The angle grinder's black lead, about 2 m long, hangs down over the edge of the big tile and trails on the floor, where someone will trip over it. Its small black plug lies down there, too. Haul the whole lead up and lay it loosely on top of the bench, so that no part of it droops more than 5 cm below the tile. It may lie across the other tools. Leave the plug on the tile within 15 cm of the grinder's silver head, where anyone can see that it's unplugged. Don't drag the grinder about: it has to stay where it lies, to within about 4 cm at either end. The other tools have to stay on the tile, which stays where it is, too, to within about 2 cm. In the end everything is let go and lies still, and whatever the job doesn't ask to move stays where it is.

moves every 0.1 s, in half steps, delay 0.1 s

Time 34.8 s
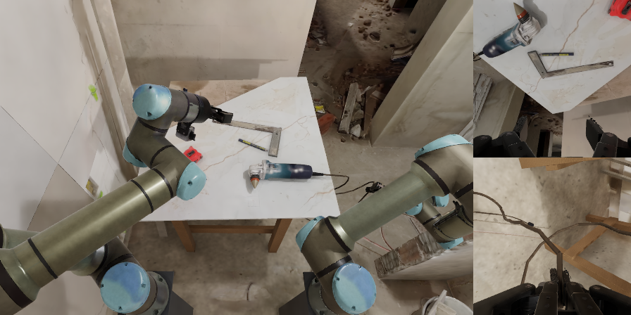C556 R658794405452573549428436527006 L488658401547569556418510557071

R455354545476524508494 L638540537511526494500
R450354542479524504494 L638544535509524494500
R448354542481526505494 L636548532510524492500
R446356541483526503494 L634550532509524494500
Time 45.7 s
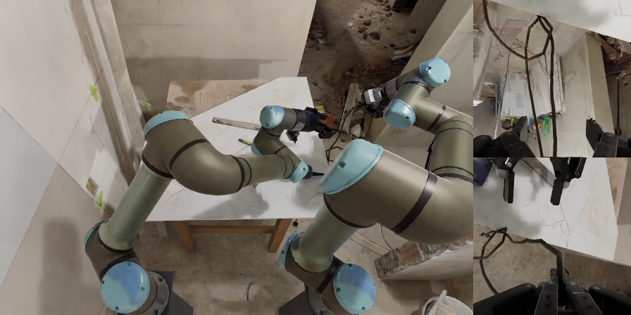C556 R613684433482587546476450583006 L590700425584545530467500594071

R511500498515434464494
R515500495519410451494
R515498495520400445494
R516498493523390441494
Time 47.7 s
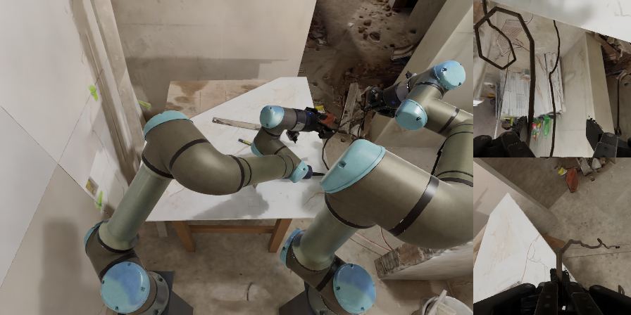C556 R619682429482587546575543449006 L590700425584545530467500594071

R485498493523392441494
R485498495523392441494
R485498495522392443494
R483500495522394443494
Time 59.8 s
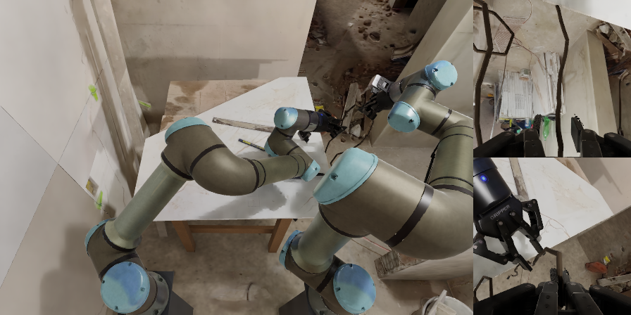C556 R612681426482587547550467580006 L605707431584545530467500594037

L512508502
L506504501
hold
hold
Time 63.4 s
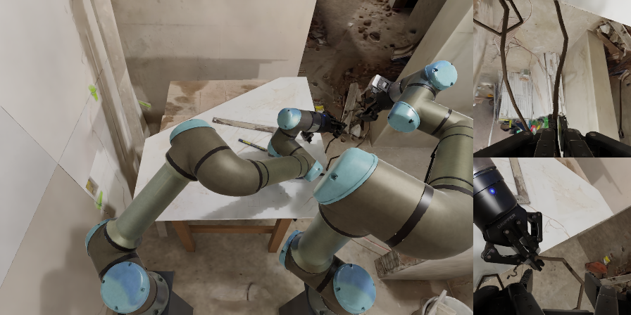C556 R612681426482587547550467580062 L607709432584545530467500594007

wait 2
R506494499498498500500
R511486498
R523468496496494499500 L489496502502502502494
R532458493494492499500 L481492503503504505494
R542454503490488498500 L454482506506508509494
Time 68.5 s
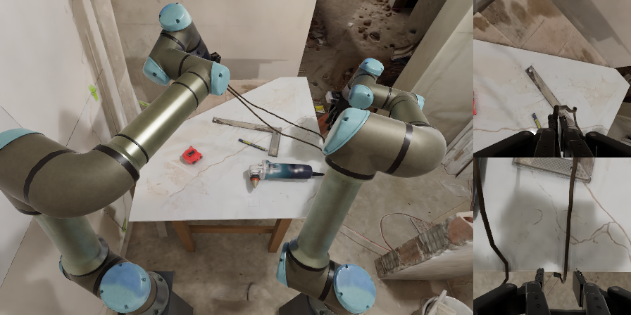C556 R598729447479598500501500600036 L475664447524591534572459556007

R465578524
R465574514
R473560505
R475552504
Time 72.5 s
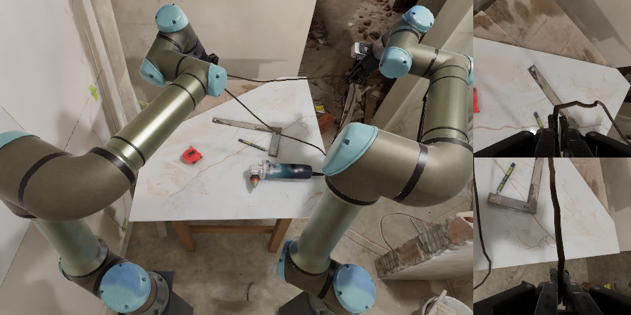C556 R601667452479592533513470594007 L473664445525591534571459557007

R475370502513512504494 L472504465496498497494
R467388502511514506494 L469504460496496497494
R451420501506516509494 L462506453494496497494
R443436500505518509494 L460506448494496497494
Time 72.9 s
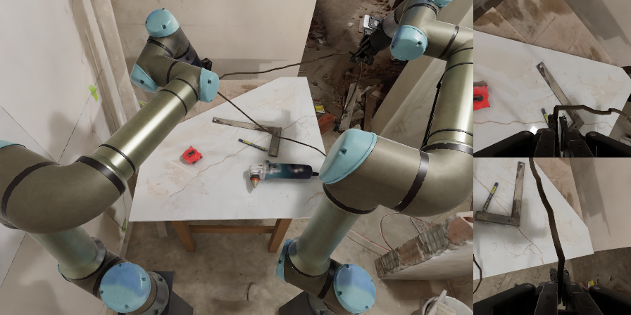C556 R597644452479588542522462590006 L468665438526591532570459559007

R427466497498520510494 L458508442492496497494
R420480494498522512494 L458508440492496497494
R404496489494524513494 L458510438492496497494
R397498486493524515494 L458510438494494497494
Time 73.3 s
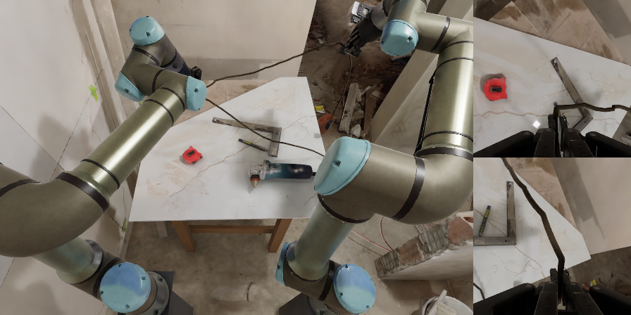C556 R584637452478587545536464586006 L460666428527592529568461562007

R381500483491524515494 L460512438494494497494
R374500480493524515494 L462512438493494495494
R364500474494526513494 L464514439493496495494
R363502470494526513494 L464514437493496495494
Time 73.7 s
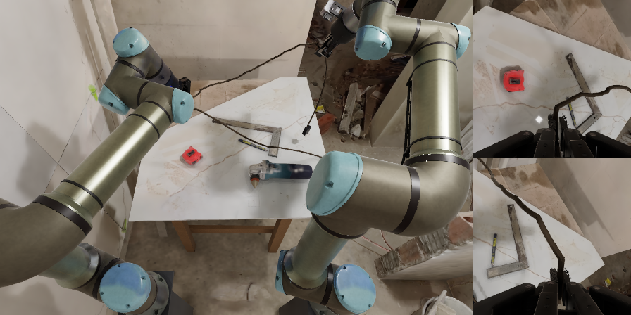C556 R562637448477587544552473581006 L453668416528592527564461566007

R362500465494524513494 L466512439494496497494
R362500463492522513494 L468512441494496497494
R363500459494520513494 L473512448494496497494
R363502459494518511494 L476512453494496497494
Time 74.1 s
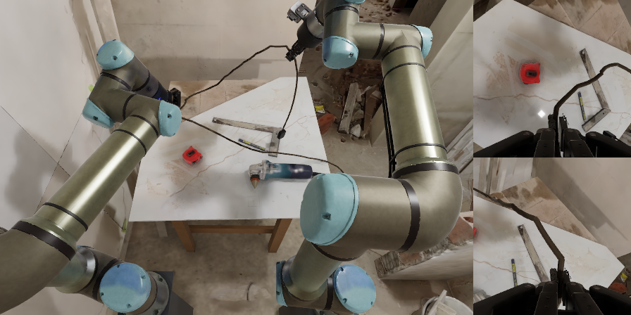C556 R537637442477587544566481573006 L447670405530592524562462569007

R365500458496516509494 L480510462494498497494
R367500458495514507494 L484508467
R379500460497510506494 L488508474496498499494
R387500464497508506494 L490506478
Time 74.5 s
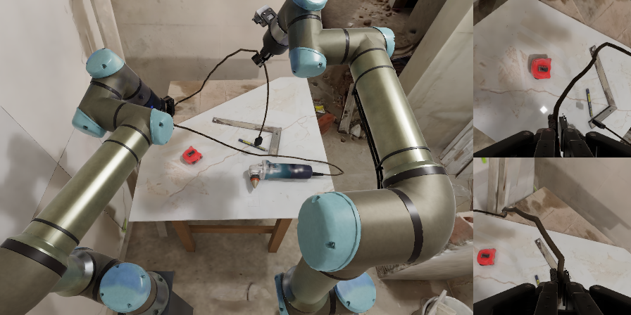C556 R512637434476587543574487566006 L443672398531593522560463571007

R402502470499506504494 L492506486
R409504474 L495504491
R425502478 L499502496
R434502482
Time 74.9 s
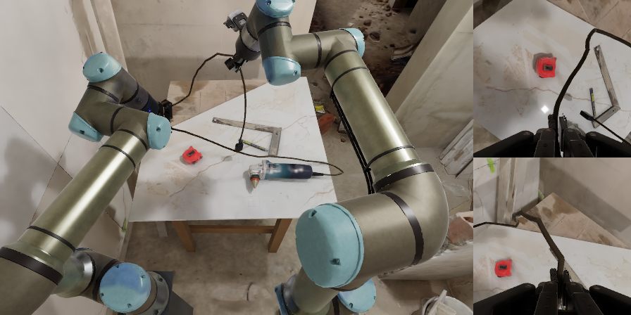C556 R494637428475586544576489564006 L442673396531593521559464572007

R450500487
R457502488
R471500493
R481502495
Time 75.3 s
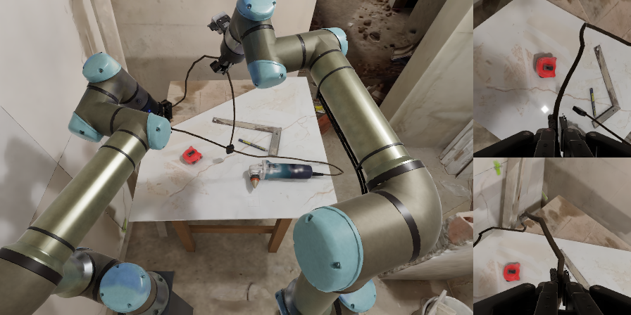C556 R485637425475586544576489564006 L442673396531593521559464572007

R492500501
R496502499
hold
hold
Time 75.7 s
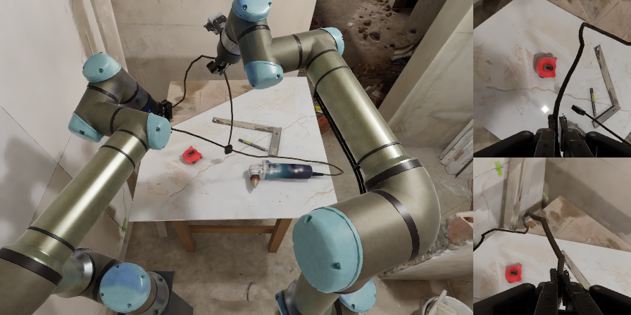C556 R484637425475586544576489564006 L442673396531593521559464572007

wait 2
R500508500
R500512500
R500526498498500498494
R503534496
R505554495
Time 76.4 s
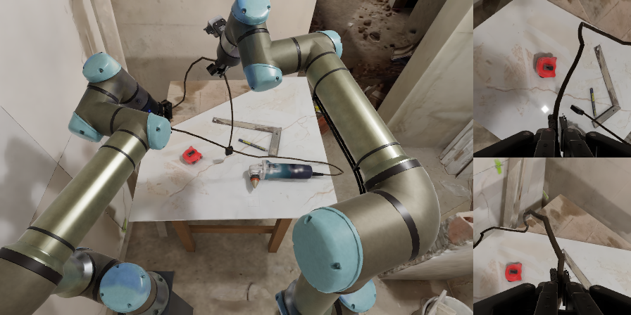C556 R484640425476587543576489564006 L442673396531593521559464572007

R507564495498500498494
R513578496499500496494
R516588499499500494494
R532602512499500494494
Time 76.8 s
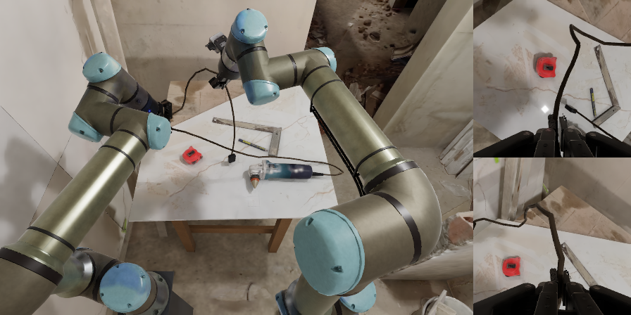C556 R485653424478588542576488564006 L442673396531593521559464572007

R546604526497500493494
R566602552497500491494
R573596568497500491494
R580588585497500491494 L498506500
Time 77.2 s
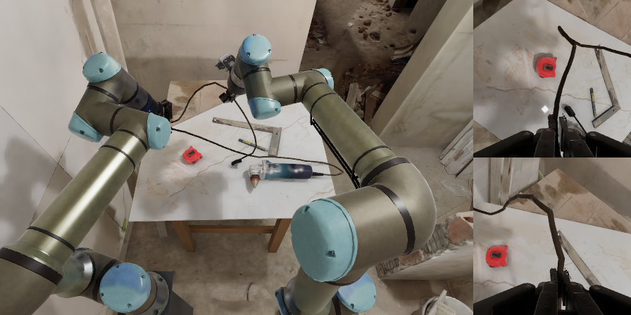C556 R494671430482589541575486564006 L442673396531593521559464572007

R578584589495500493494 L496510497
R564584595495500493494 L491526496500498502494
R556588595497500491494 L487536494
R538598596497500491494 L479554492499496506494
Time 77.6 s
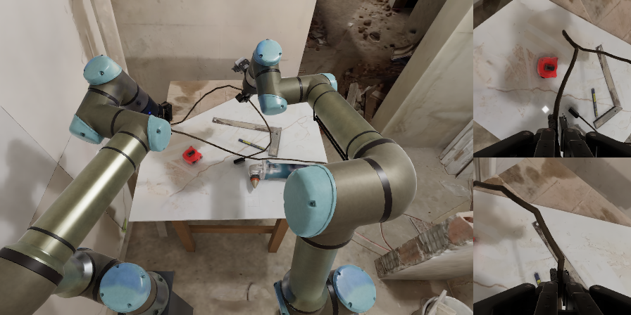C556 R507687446486591539574483565006 L441675395530593521559464572007

R528604594497500491494 L477562490499498508494
R508610591497500493494 L474580487498496510494
R500612589497500491494 L474592485498496512494
R483614584497500491494 L475606483498494512494
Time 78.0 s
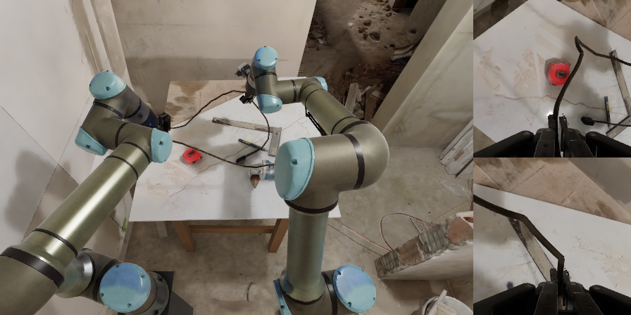C556 R511706463491592537574481565006 L437688393525594521560468573007

R472614580497500491494 L475612481498496514494
R459614572497500493494 L479616480496496513494
R453612569497500493494 L481616480496496513494
R451600558497500493494 L485616481498494514494
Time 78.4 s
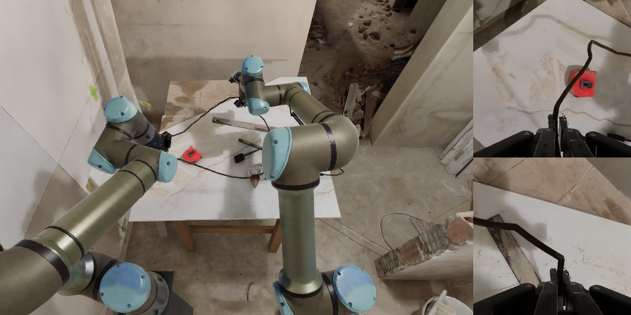C556 R506727478496593536572478565006 L433708390516597520560474576007

R454588551497500493494 L487616481498494514494
R463570538 L491612482498494514494
R468558533499500496494 L495606483498496512494
R478538520 L499592486498496510494
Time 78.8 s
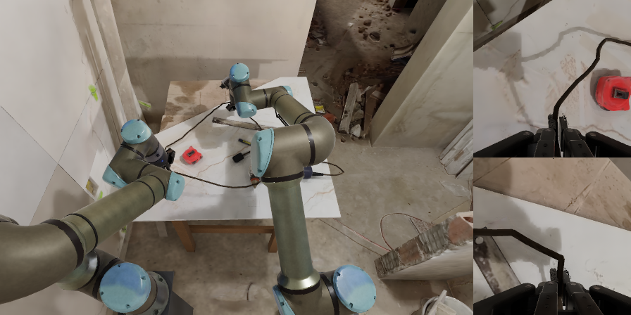C556 R498742487499594535572476566006 L431729387508598519559480578007

R485526514 L499582486498496510494
R495512505 L500564490497496508494
R498506502 L500554490499498506494
L501534494
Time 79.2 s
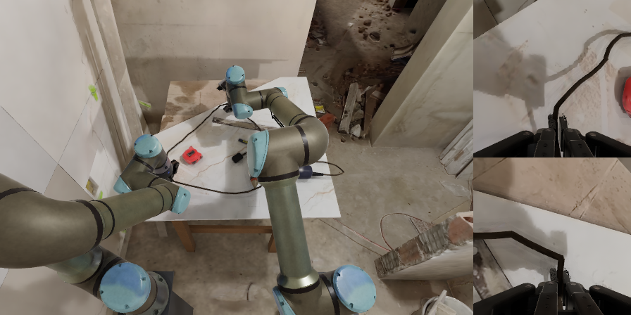C556 R496746489500594534571476566006 L431743385502598518558485580007

L501524494499500504494
L500510498
L498506498
hold
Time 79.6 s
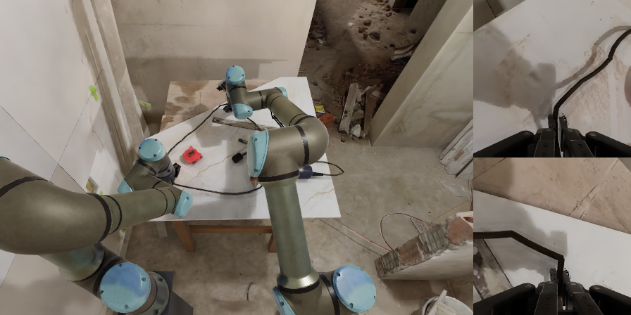C556 R496747489500594534571476566006 L431747384500599517559486580007

hold
R500502500498500500538 L498500500500498500538
R500500500498500500538 L498500500500498500538
R500500500500500500538 L500500500500500500538
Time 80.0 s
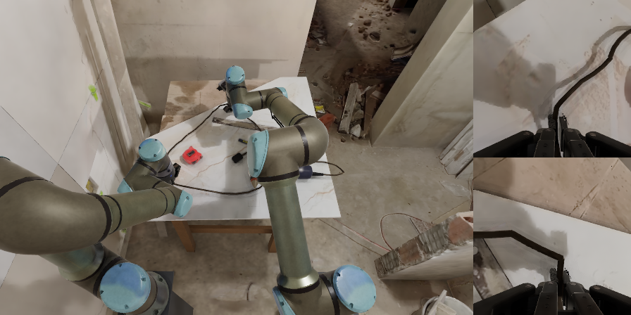C556 R496747489500594534571476566013 L431747384500599517558486580013

R500500502500500500525 L500500500500500500525
R500498500500500500513 L500500500500500500513
R500496502
hold
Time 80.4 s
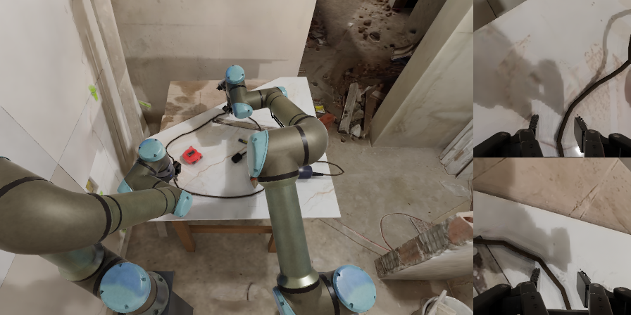C556 R496747489500594534571476566045 L431747384500598517558486580044

hold
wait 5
R500490500 L500490500
R498480500 L500482500
R498450500 L502454502
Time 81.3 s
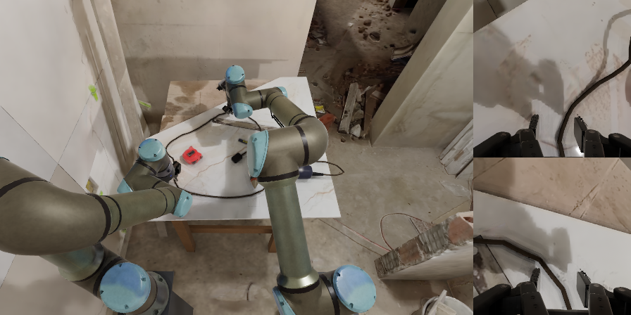C556 R496746489500594534571476566045 L431746384500599517558486580044

R498426500 L502436502
R503394492 L501404496
R508378487 L500390490
R527370474 L499378473
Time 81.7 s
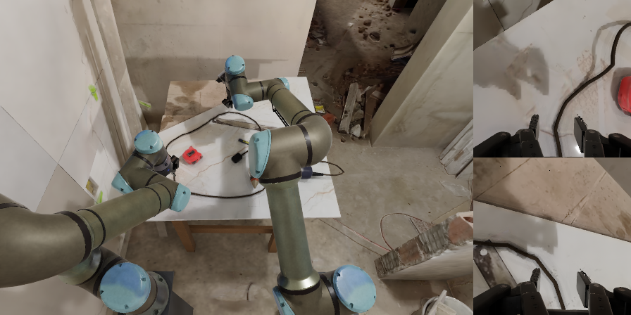C556 R496732488500594534571476566045 L430733383500599517558486580044

R545374465 L497382461
R566388449 L493388446
R574398440 L492394442
R585414432 L493412446
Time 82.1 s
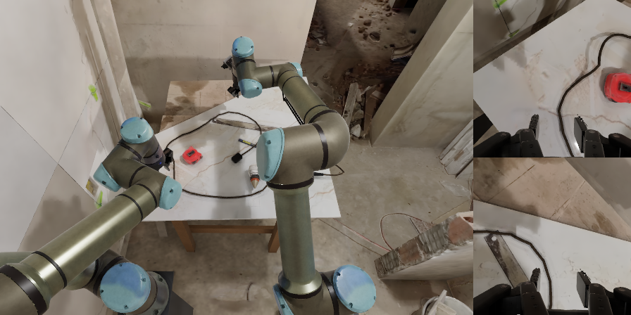C556 R504710481500594534571476566045 L429712376500599517558486580044

R590420429 L494428452
R596430426 L495454469
R598432426 L498466477
R598440426 L499484492
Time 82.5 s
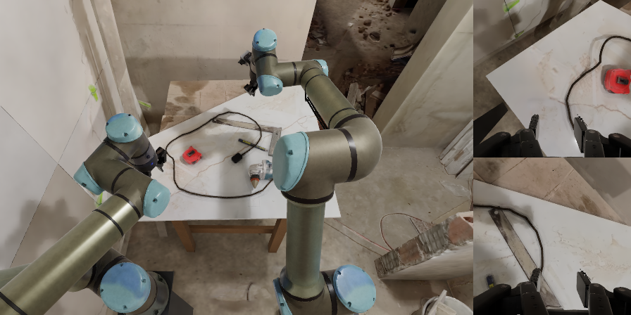C556 R521696468500594534571476566045 L428701368500599517558486580044

R596444426 L503492496
R583456433
R571462446
R547476464
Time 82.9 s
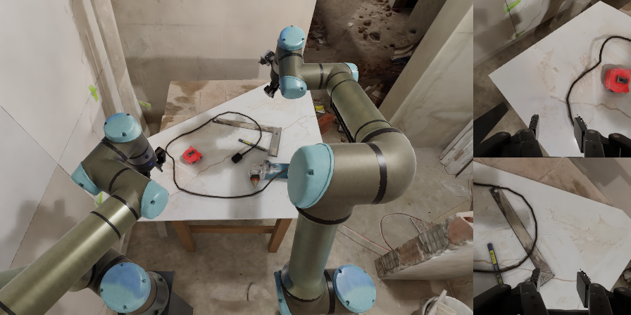C556 R537687455500594534571476566045 L428699367500599517558486580044

R533484475
R512494488
R505498495
hold
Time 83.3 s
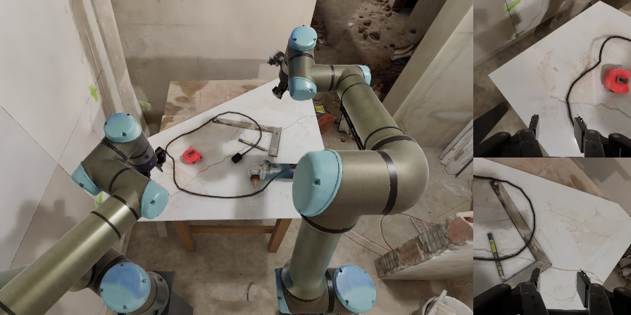C556 R543684451500594534571476566045 L428699367500599517558486580044

hold
hold
hold
hold
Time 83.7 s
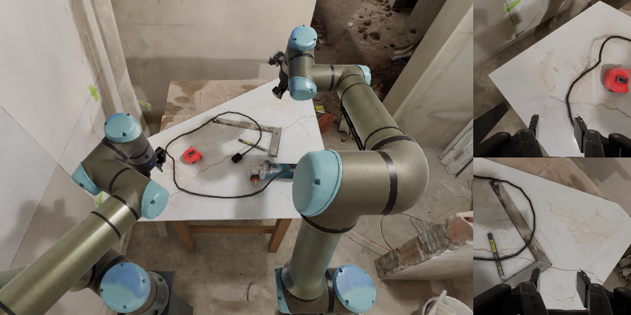C556 R543684451500594534571476566045 L428699367500598517558486580044

hold
hold
hold
hold
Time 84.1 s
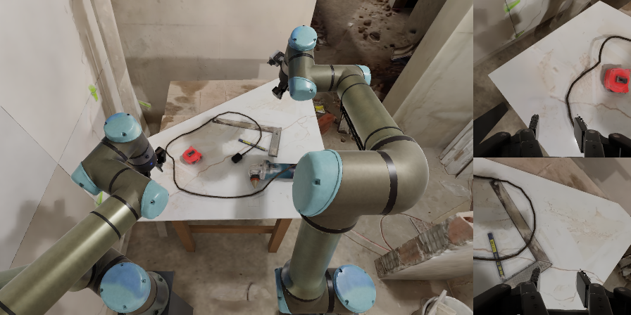C556 R543684451500594534571476566045 L428699367500598517558486580044

hold
hold
hold
hold
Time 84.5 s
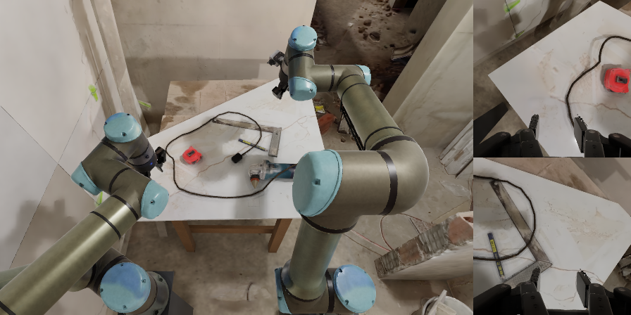C556 R543684451500594534571476566045 L428699367500598517558486580044

done
